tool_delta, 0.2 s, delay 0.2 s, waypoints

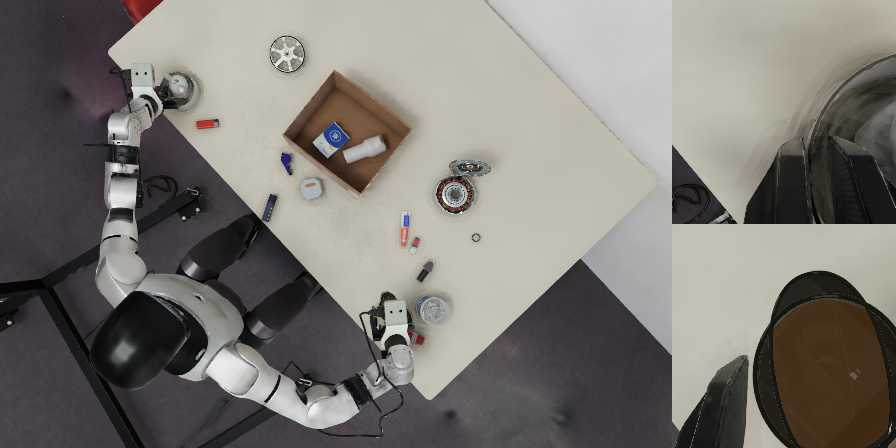R 122 1157 -146, -8 78 63, 100 3 9, 62. L -422 1161 382, 5 78 63, 100 -5 -2, 10. Camera 1186, 0 100 5, 100 0 0

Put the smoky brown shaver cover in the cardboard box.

R502504495498501500451 L500496500500500499490
